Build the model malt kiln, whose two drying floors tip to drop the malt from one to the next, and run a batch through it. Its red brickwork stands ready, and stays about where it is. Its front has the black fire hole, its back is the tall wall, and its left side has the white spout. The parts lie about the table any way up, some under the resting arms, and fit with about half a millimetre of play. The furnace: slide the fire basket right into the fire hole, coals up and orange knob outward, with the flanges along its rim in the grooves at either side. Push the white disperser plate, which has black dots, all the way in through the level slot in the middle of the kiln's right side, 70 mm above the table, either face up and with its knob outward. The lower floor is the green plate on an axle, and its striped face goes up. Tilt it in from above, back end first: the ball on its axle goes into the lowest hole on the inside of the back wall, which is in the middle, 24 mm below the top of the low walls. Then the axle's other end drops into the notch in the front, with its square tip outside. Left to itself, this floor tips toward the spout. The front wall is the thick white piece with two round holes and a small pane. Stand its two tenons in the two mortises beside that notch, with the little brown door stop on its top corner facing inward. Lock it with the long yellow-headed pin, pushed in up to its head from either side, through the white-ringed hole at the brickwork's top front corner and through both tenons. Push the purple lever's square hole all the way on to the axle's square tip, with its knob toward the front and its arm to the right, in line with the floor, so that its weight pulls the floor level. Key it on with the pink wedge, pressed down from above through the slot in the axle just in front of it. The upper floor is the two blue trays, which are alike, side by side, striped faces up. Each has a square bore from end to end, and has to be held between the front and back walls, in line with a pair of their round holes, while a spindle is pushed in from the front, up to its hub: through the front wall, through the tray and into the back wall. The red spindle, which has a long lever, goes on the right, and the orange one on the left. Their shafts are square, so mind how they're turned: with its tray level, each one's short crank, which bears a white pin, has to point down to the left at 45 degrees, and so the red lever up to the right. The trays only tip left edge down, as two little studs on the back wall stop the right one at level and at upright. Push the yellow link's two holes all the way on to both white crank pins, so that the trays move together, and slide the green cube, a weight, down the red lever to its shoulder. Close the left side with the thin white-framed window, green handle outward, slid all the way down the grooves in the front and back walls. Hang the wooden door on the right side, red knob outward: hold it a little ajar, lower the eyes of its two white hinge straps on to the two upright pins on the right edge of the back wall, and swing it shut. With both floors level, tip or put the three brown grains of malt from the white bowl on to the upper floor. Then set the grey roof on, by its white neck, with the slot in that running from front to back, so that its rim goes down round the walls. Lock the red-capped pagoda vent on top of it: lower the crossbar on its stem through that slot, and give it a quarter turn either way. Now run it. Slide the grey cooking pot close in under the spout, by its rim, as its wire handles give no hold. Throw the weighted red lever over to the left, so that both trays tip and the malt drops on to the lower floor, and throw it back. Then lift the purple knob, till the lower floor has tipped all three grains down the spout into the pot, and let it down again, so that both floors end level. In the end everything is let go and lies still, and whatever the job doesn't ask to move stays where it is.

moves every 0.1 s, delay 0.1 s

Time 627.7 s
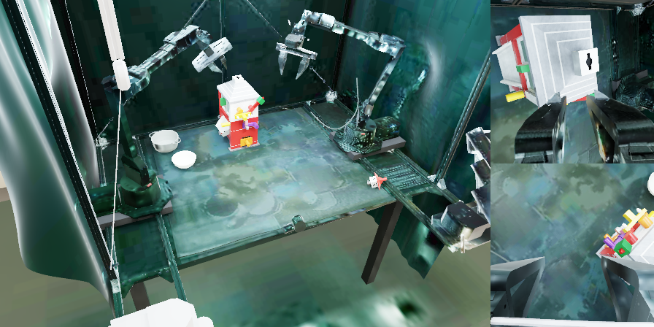C538 R546647565476588460592508462054 L481645576541579545581445522020

R530503480505484498500
R524502484504486498500
R525502483505486498500
R530503481506484498500
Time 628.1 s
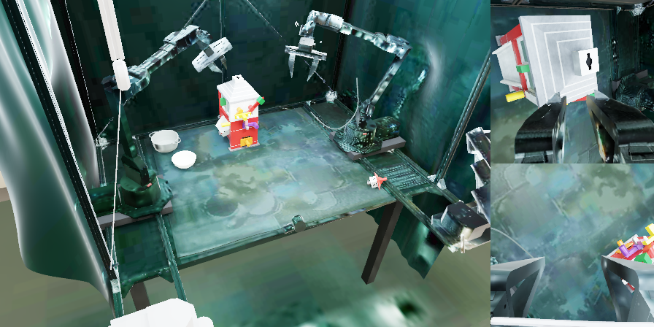C538 R555647560483591462597509478054 L481645576541579545581445522020

R524503483504486498500
R525503483505485498500
R529503482506484498500
R524503484504486498500
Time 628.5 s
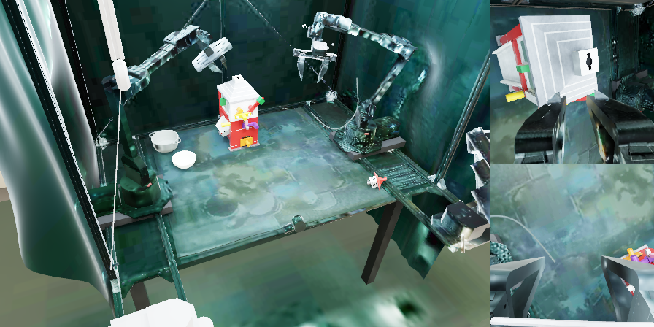C538 R565647554490593466600509497054 L481645576541579545581445522020

R525504483505485498500
R528504482506484498500
R523503484505486499500
R524503484505485499500
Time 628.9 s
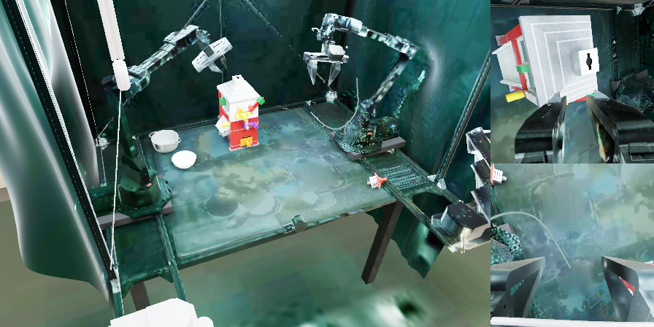C538 R574647549495595470598510516054 L481645576541579545581445522020

R528504483506484499500
R522504485505487499500
R524504484505486499500
R527504483507484499500
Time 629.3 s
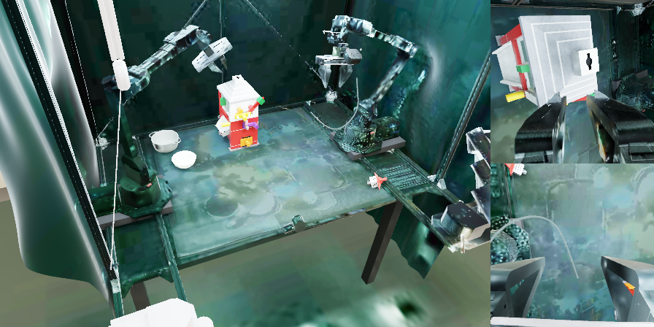C538 R583647544498597475594510532054 L481645576541579545581445522020

R522504485505487499500
R523504484506486500500
R526504483507485500500
R522504485505487500500
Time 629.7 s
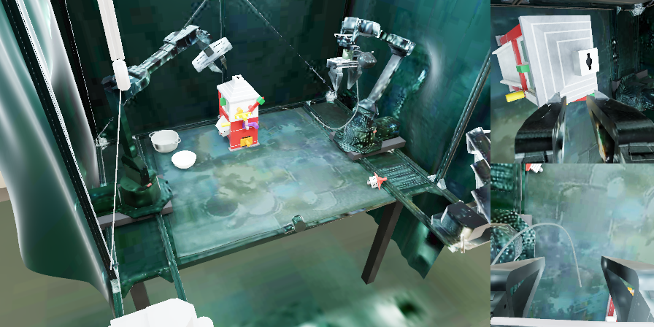C538 R592647539501598481586509550054 L481645576541579545581445522020

R523505485506486500500
R526507483507485501500
R522506485506487500500
R521513485505487501500
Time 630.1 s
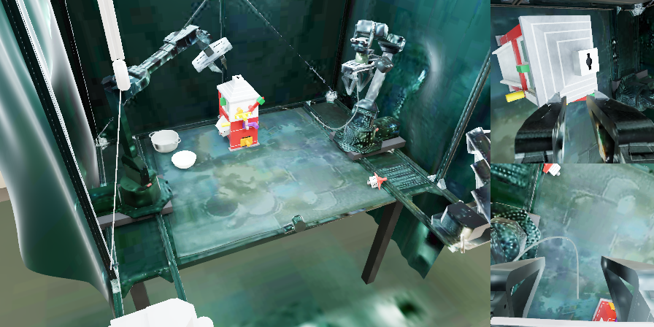C538 R601648534502599485575508565054 L481645576541579545581445522020

R522520484506487502500
R522520484506487501500
R521524485505487501500
R518531486505489502500
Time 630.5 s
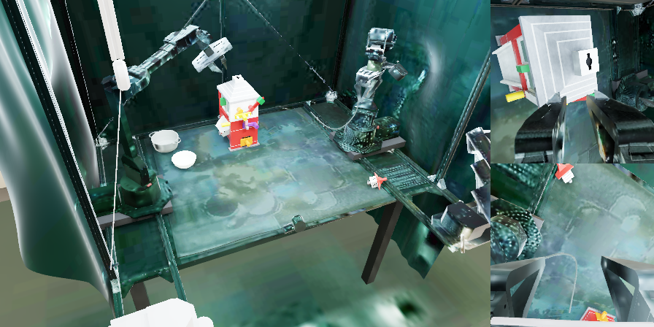C538 R608653530501599489565507576054 L481645576541579545581445522020

R521536484506487502500
R515526488505491502500
R514527489504492502500
R516531489504491502500
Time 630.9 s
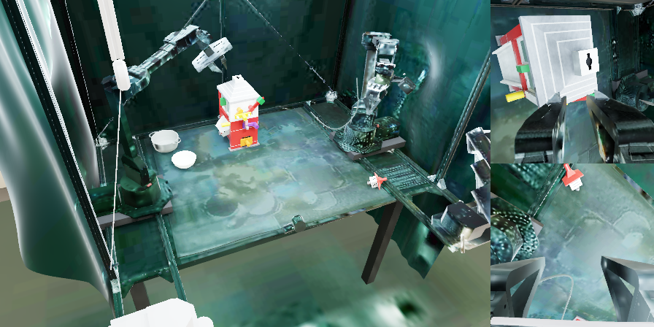C538 R614663526499600493555506583054 L481645576541579545581445522020

R519537487505489502500
R514527490504492502500
R514528491504492502500
R516533489504491502500
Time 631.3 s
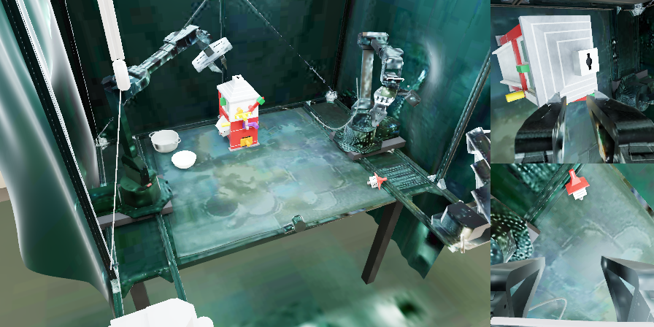C538 R619672523498600495545506589054 L481645576541579545581445522020

R519538488504489503500
R514528492504493502500
R514528492504493502500
R515533491504492503500
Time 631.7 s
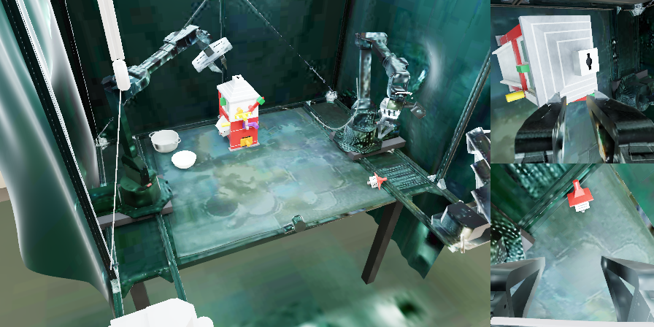C538 R624682519496600497535504594054 L481645576541579545581445522020

R519538489504489504500
R514528493503492502500
R513528493503493502500
R514533492503492503500
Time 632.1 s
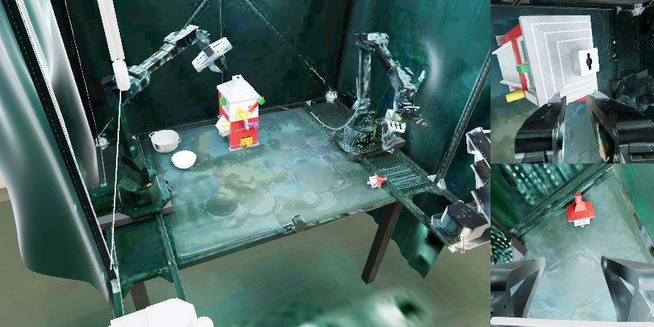C538 R629692516493600499525503597054 L481645576541579545581445522020

R518539491503490504500
R513529495503492503500
R511529496503493502500
R511530495502493502500
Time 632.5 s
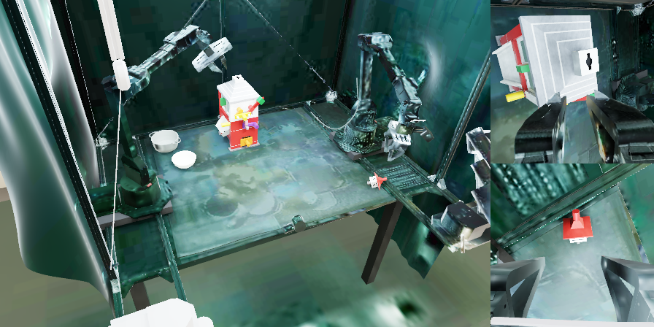C538 R634702513491600500516502599054 L481645576541579545581445522020

R511531496502493503500
R510527497502493503500
R507521499502496502500
R504518501502498501500
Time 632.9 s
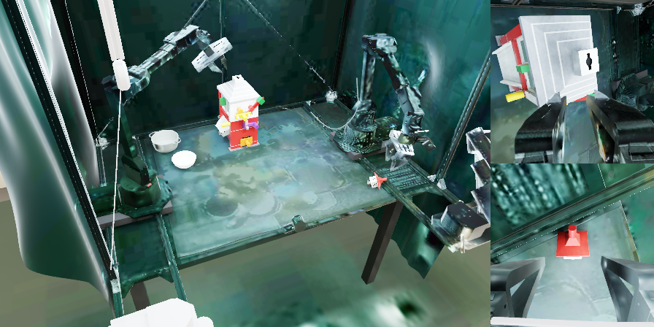C538 R637711511489599499508502600054 L481645576542579545581445522020

R501516502
R500516503
R500514503
R499513503
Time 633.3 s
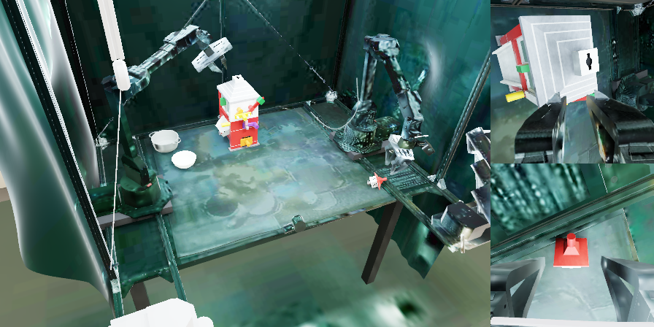C538 R637715511489599499507501600054 L481645576541579545581445522020

R499512503
R499512502502499501500
R499511503
R499508503
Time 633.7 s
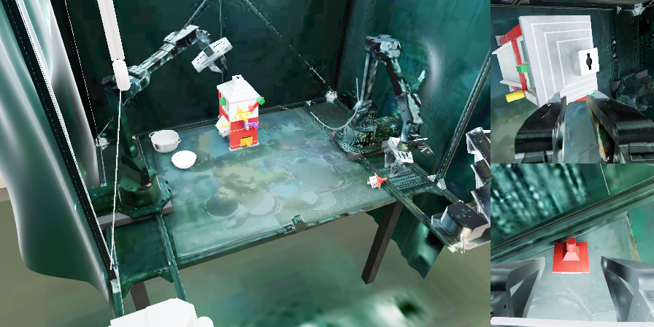C538 R637718511489599500507501600054 L481645576542579545581445522020

R499505503
R499504503
R499504503
R499503502
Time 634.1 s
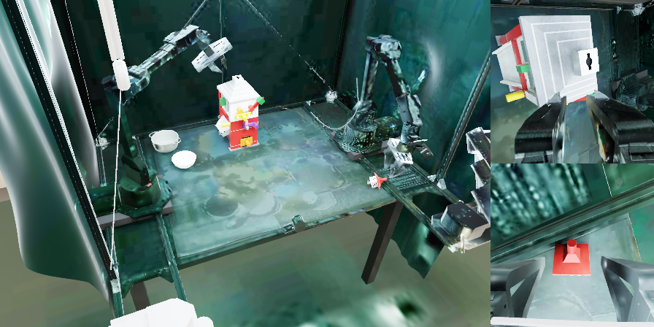C538 R637718511489599500506500600054 L481645576542579545581445522020

R499502501
hold
hold
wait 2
R500503500500500500477
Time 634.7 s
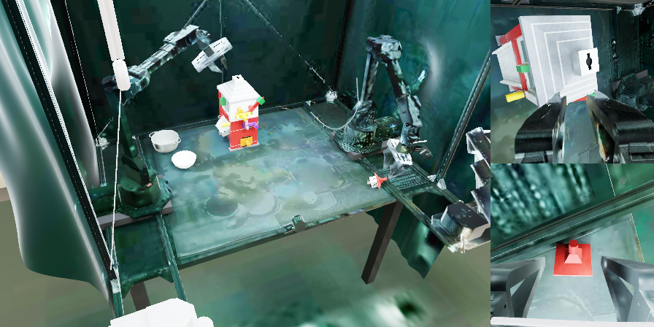C538 R637719512488599501506500600054 L481645576542579545581445522020

R500506500500500501477
R499506500500500501487
R499506500
R500507500
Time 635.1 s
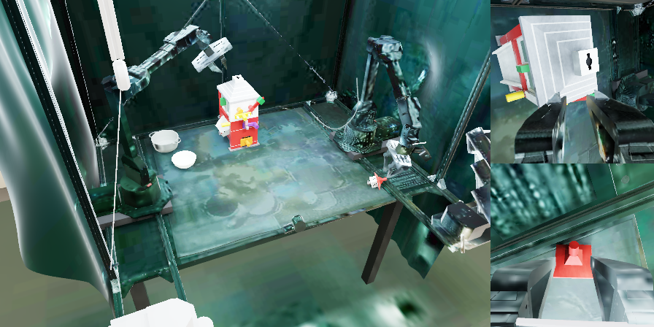C538 R636721512487599502506499600032 L481645576542579545581445522020

R500506499
R499506499
R499507500
R499507500
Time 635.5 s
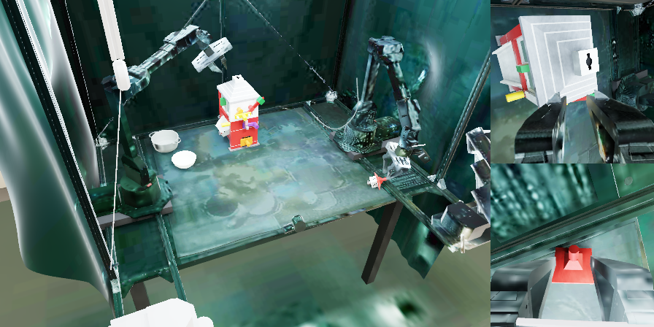C538 R636723512487599502505499600032 L481645576542579545581445522020

R498507500
R498507499
R498508499
R497508500
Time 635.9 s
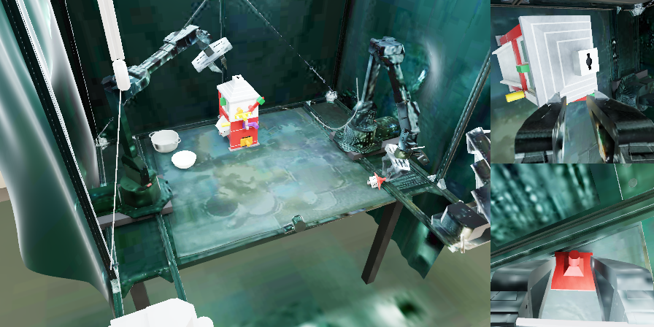C538 R636726512487599501505499600032 L481645576542579545581445522020

R497508500
R497509500
R498506499
R498502499
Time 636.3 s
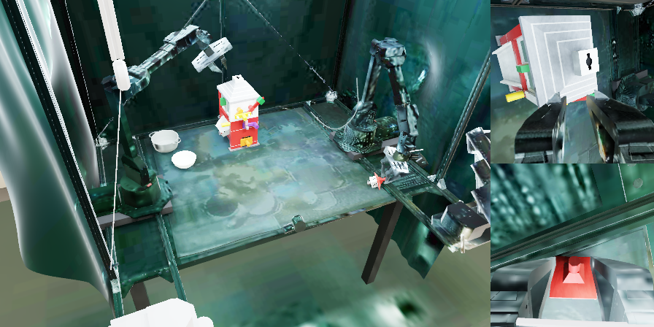C538 R636729512487599501505499600032 L481645576542579545581445522020

R498500500
R498500499
R498500499
hold
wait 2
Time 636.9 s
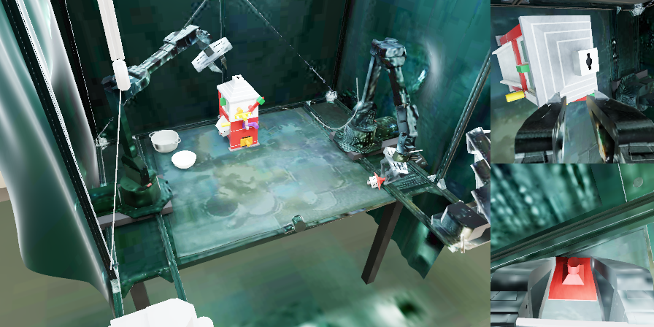C538 R636729512487599501506499600032 L481645576542579545581445522020

hold
hold
R500500500500500500468
R500500500500500500468
R500500500500500500483
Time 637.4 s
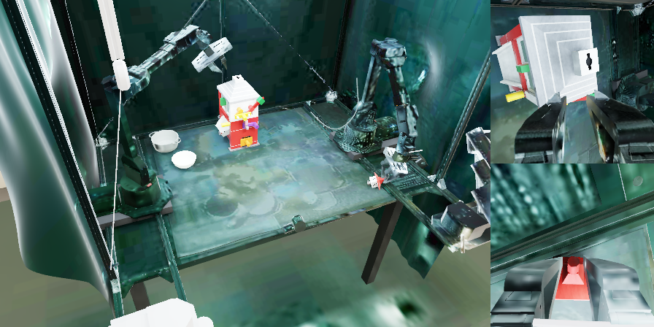C538 R636729512487599501506499600009 L481645576542579545581445522020

R500500500500500500492
R500500500500500500492
R500500500500500500492
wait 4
R500490500
R500480500
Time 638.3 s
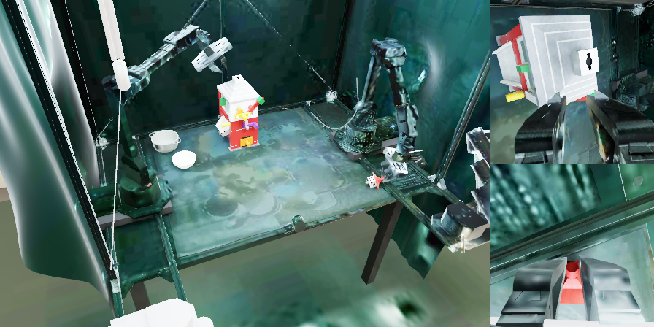C538 R635728512487599502506499600009 L481645576542579545581445522020

R501471498
R502467495
R503477494
R503486494
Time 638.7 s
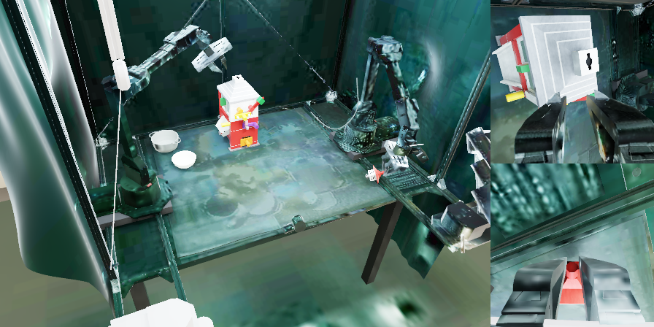C538 R635721514486599503507497600009 L481645576542579545581445522020

R503493493
R503494493
R503494493497499499492
R503494493497499499492
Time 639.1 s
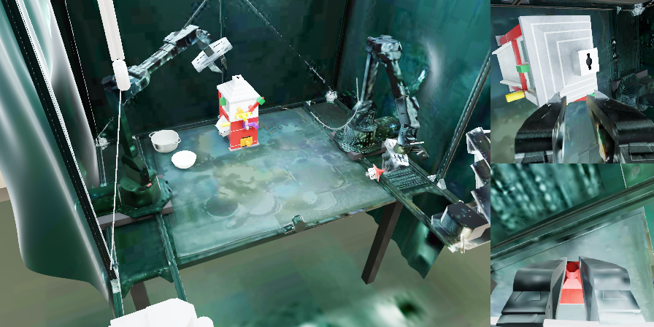C538 R635720513486599503507498600009 L481645576542579545581445522020

R503496495
R502497496
R501498498
hold
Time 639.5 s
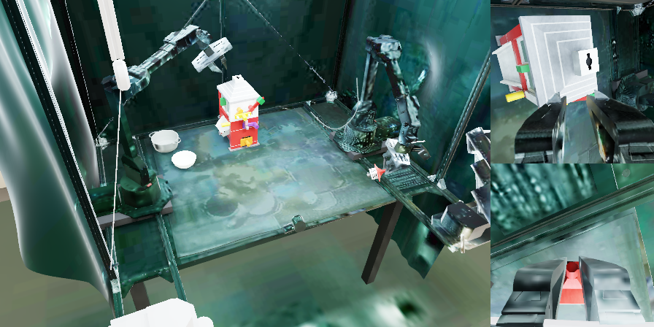C538 R635719512487599501506500600009 L481645576542579545581445522020

hold
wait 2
R495498495499505500492 L500499500501501499500
R491495489498508501492 L500498500502502499500
R481492481497515503492 L500498501502503498500
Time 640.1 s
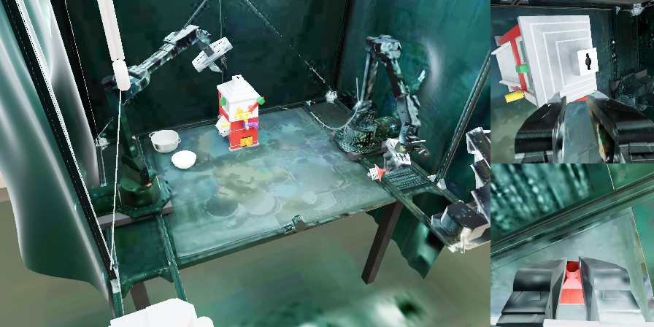C538 R635718510487599500509502600009 L482645577543578546581444520020

R474490476496519504492 L498498501501503498500
R468490475496522505492 L497498501501502498500
R467488476495522505492 L497498501501502498500
R465488477495522505492 L498498501502504498500
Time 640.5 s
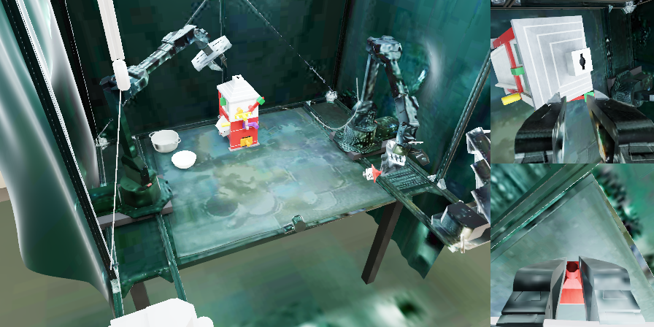C538 R626713501482598498533508594009 L481643577546576546580442516020

R464488478495522505492 L498497502502505497500
R475493486497514503492 L498498501501503498500
R475492488497514503492 L498498501501503497500
R471490485496517504492 L498497501502504497500
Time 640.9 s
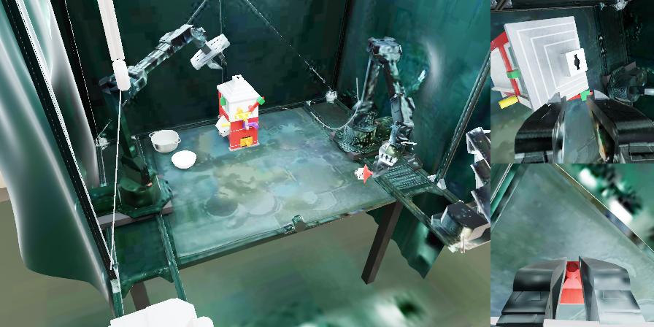C538 R617709495478597496551515585009 L481642577551574545579439510020

R475493489497514503492 L498497501501502498500
R472492490497515504492 L497497501501502498500
R469490488496517504492 L498497501502504497500
R475492491497513504492 L498496501502503497500
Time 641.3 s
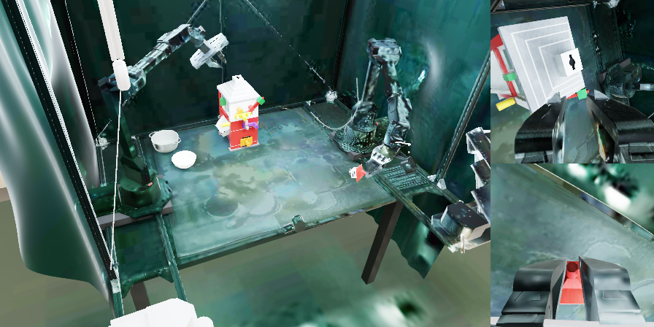C538 R608706491473596496565521573009 L481640577555571544577437505020

R471492492497515504492 L497498501502503497500
R467490492496517504492 L498500501502504497500
R473492494497513503492 L498500501501503498500
R469491495496515504492 L498500502501503498500
